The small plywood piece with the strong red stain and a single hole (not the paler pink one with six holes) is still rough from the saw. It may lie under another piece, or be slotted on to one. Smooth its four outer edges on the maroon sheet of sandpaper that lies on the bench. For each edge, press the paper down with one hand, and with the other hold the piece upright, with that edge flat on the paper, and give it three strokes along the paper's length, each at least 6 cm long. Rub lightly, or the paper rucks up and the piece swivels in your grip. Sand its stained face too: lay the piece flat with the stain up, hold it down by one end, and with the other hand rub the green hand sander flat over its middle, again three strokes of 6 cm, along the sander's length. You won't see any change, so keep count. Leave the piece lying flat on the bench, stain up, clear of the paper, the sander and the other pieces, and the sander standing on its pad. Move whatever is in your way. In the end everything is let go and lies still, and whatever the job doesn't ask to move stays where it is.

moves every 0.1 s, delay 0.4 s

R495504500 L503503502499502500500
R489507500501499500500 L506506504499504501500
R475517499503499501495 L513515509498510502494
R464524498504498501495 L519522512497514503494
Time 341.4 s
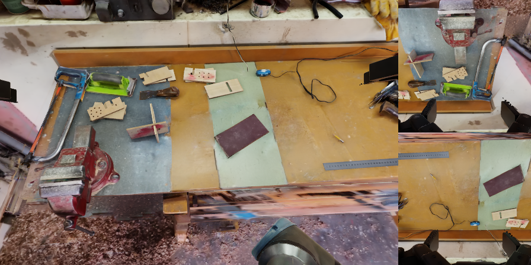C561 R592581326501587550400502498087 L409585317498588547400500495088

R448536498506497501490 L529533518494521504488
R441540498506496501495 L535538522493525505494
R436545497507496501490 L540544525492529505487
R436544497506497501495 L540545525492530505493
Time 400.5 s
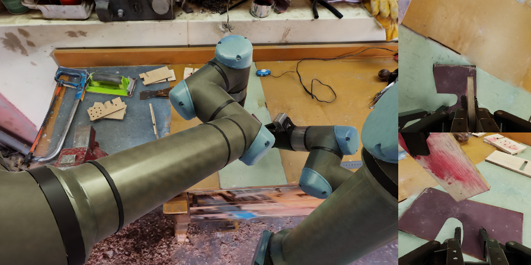C561 R553683350443570543560500580028 L531659350507600504446500584007

L512503507480500530493
L508508504486500523493
L504507502493500510493
L504503501497500504493
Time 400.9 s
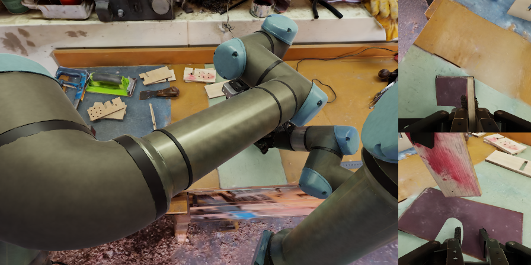C561 R553683350443570543560500580028 L532656351475595483446500584007

hold
hold
hold
hold
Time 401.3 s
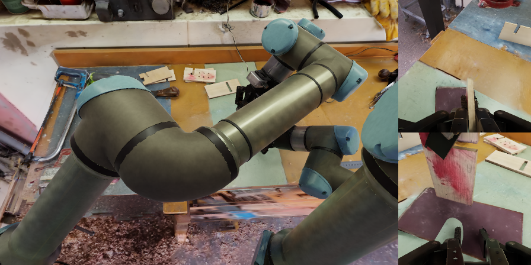C561 R553683350443570543560500580028 L535658352452582468446500584007

L501504501
L501507501
L501510501
L501511500
L501508500500500501514
L500504500500500501506
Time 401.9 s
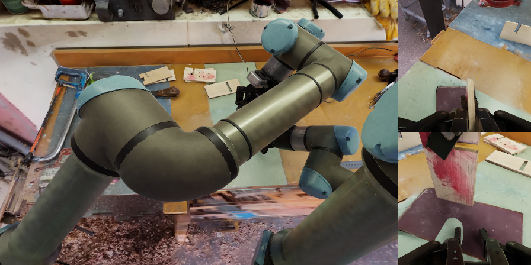C561 R553683350443570543560500580028 L535658352452582468445501584007

L500501500500500501506
L501501499500500500495
L501501499502500497500
L501502500504500494500
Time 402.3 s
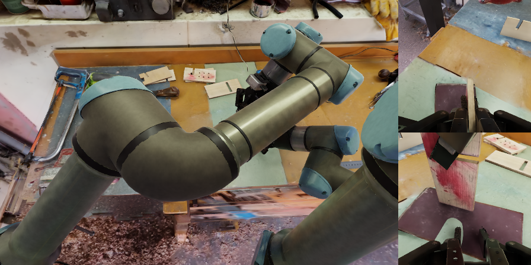C561 R553683350443570543560500580028 L535661353452582468445500584013

L501499500509500487500
L502498501512500482500
L501498501517500474500
L502498502520500469500
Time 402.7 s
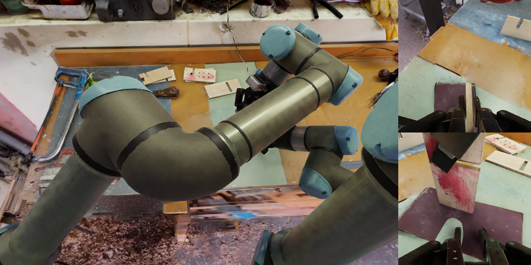C561 R553683350443570543560500580028 L536662353453583469445500584013

L501497502523500465500
L502496502523500465500
L502497502523500465500
L502497502523500465500
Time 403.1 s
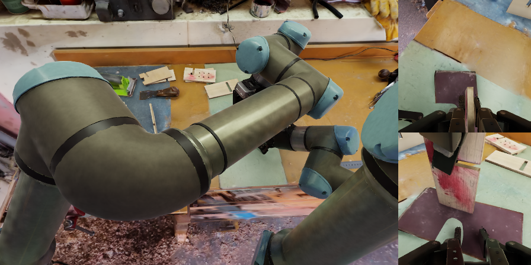C561 R553683350443570543560500580028 L536663353476596484446500584013

L502497501523500465500
L502496501523500465500
L501512501521500469500
L499528501519500472500
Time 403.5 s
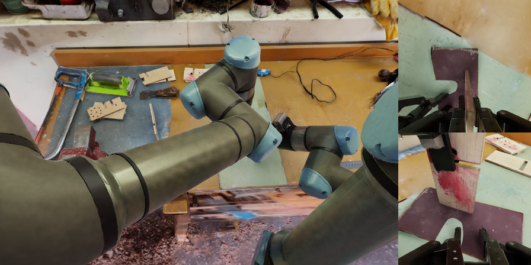C561 R553683350443570543560500580028 L538662354520597512446500584013

L499543500513500481500
L498545499509500486500
L499536499504500493500
L498526499502500495500
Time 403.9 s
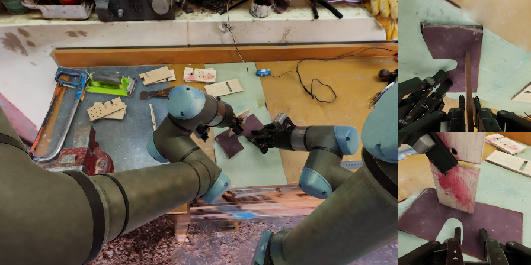C561 R553683350443570543560500580028 L538663354557573537446500584013

L499510500
L499505501
hold
L500500500
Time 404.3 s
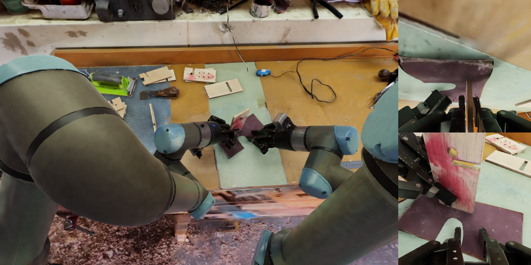C561 R553683350443570543560500580028 L538677354568558544446500584013

L500500500500500500487
L500500500500500500487
L500500500500500500488
L500500500500500500493
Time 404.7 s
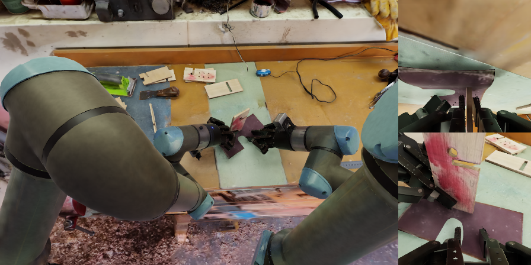C561 R553683350443570543560500580028 L538679354569557544446500584013

L500498500500500500493
L500495500500500500493
L515495509
L529495519
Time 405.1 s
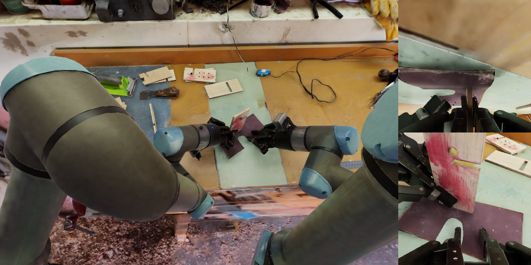C561 R553683350443570543560500580028 L538679354569557544446500584007

L538498525
L534501522
L521503513
L510505505
L501506499
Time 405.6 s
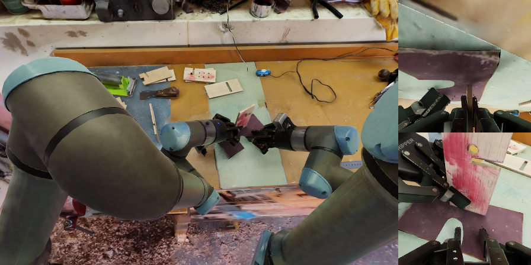C561 R553683350443570543560500580028 L544677358569557544446500584007

L501505499
L501503500
L501502500
hold
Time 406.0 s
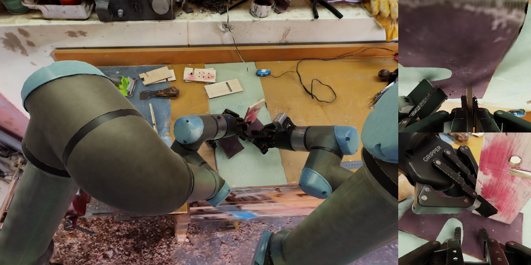C561 R553683350443570543560500580028 L551678363569557544446500584007

hold
hold
hold
hold
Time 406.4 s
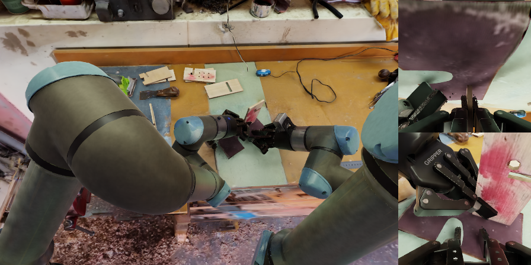C561 R553683350443570543560500580028 L551679363569557544446500584007

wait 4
L500500499
L495500496
L490501492
L485501490
L484501490
L484501491
L484501490
L484501491
L484501490
L484501491
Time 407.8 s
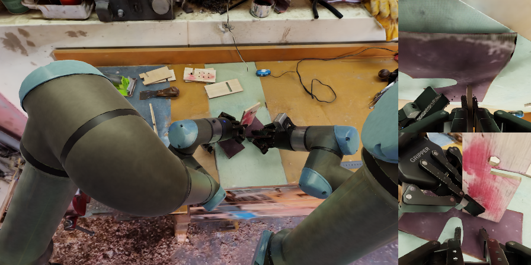C561 R553683350443570543560500580028 L547679360569557544446500584007

L484501490
L484501491
L484501491
L484501491
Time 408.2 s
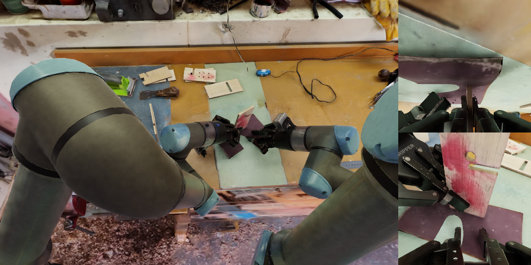C561 R553683350443570543560500580028 L542679356569557544446500584007

L484501490
L489498493
L494496497
L518496513
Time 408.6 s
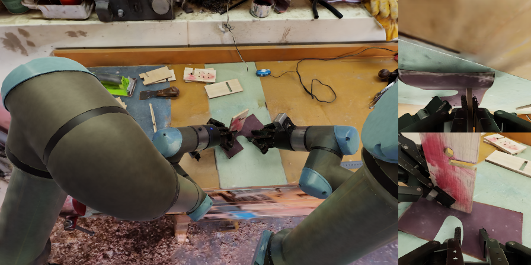C561 R553683350443570543560500580028 L537679353569557544446500584007

L538496526
L551497534
L547500531
L528502519
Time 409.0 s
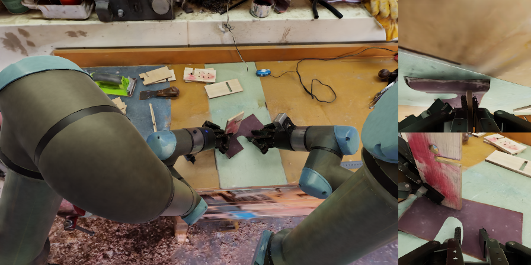C561 R553683350443570543560500580028 L534679351569558544446500584007

L512505508
L495504496
L490502493
L485501490
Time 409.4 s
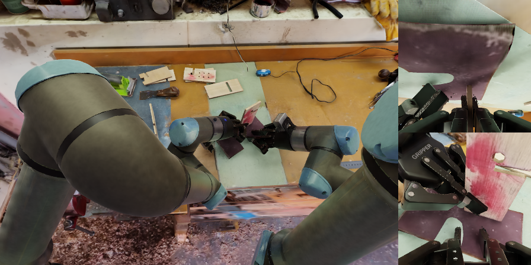C561 R553683350443570543560500580028 L550678362569557544446500584007

L484501490
L484501490
L484501490
L484501491
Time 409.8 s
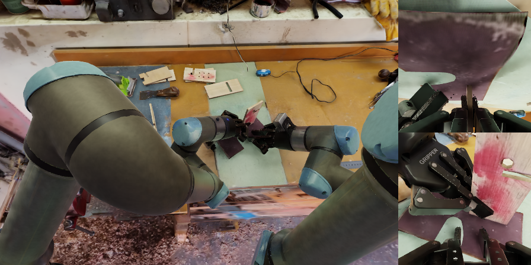C561 R553683350443570543560500580028 L549679361569557544446500584007

L484501491
L484501491
L484501490
L484501491
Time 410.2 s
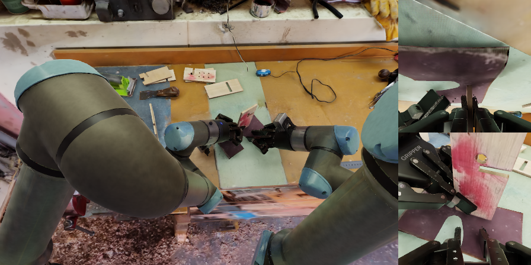C561 R553683350443570543560500580028 L544679358569557544446500584007

L484501491
L484501491
L484501490
L489501493
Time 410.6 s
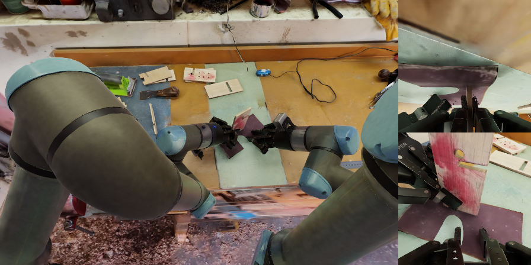C561 R553683350443570543560500580028 L539679355569557544446500584007

L494501497
hold
hold
hold
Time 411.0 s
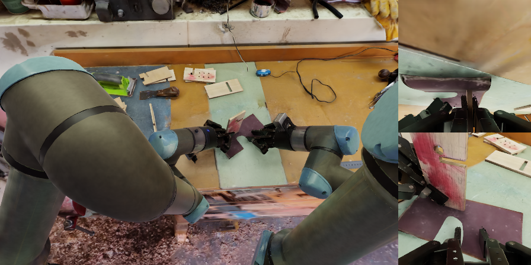C561 R553683350443570543560500580028 L534679351569557544446500584007

hold
L498498500
L498495500
L518495513
L538496526
L552497534
L547500530
L529502518
